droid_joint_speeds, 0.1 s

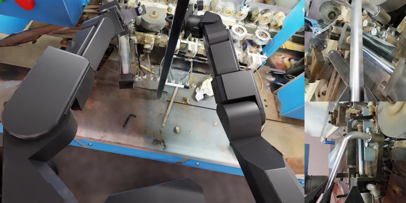R joints -75 6 13 -30 -84 -17 53, 769 -114 351, 66 70 -28, -4 -34 -94, 0. L joints 95 -6 -98 30 41 -22 -25, 784 74 353, 84 -17 -51, -54 -30 -79, 14. Camera 230 88 766, 42 -16 -89, -18 -98 9

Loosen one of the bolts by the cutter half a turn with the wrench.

[0.00, 0.00, 0.00, 0.00, 0.00, 0.00, 0.00, 1.00, 0.00, 0.06, -0.06, -0.25, -0.05, -0.19, 0.23, 1.00]
